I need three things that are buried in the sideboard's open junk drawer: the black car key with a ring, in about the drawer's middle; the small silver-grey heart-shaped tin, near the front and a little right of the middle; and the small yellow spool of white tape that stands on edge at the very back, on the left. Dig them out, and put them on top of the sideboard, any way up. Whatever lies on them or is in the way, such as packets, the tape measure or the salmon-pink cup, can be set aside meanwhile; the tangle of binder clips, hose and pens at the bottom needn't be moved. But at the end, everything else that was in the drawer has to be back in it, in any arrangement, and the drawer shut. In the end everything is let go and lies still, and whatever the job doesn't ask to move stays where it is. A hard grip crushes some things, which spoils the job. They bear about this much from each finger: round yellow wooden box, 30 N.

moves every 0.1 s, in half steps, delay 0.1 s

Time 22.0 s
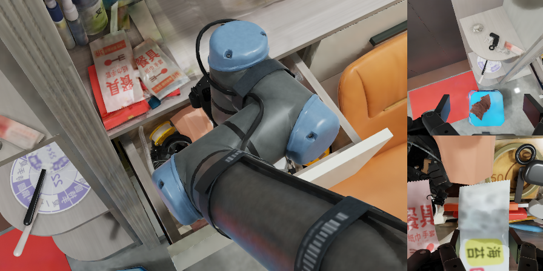C567 R515693314506597478589505546060 L396564253489586549598502518088

R489512493
R496508494
R500504498498500500514
R502500500498500500510
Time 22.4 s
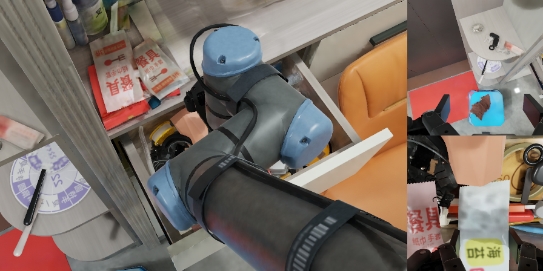C567 R513694313506597478589505546060 L396564253489586549598502518088

R502500500498500500510
R502500500500500500507
R500490500
R500480502
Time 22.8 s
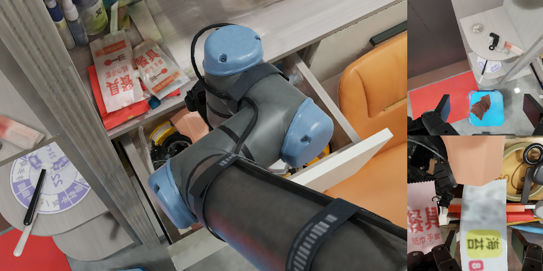C567 R513694313506597478589505546069 L396564253489586549598502518088

R502472504504500500500
R502472506508498501500
R506472506514498501500
R506472506518496503500
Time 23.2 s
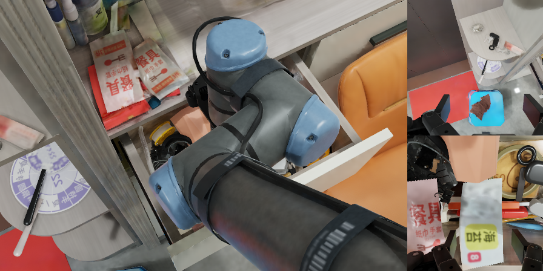C567 R514690314505598481589504546069 L396564253489586549598502518088

R508472505520496503500
R509474507520496505500
R504482504512498503500
R500492502
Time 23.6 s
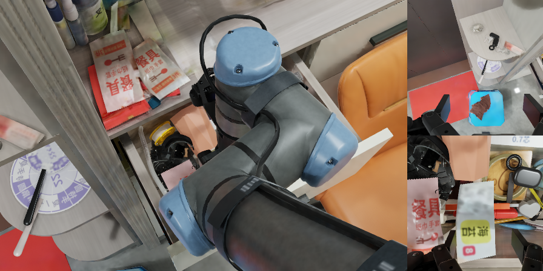C567 R516685315504600493588501548069 L396564253489586549598502518088

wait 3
R498502502
R501510508504500504500
R503520520511498507500
R510530529517498513500
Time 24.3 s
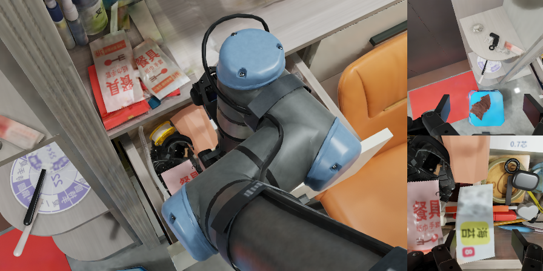C567 R515685316502600495587501549069 L396564253489586549598502518088

R514536537521498515500
R521538539523498517500
R523534541527498516500
R529528540529498516500
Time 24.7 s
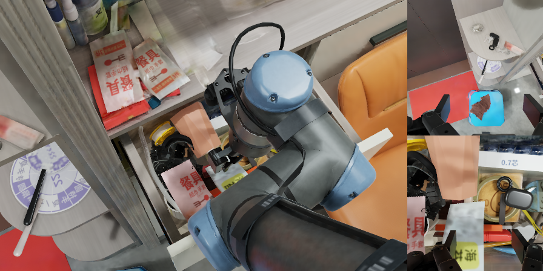C567 R517691323492599509587503550069 L396564253489586549598502518088

R532522536529498516500
R536516532529496516500
R536508526527496514500
R533502520525498512500
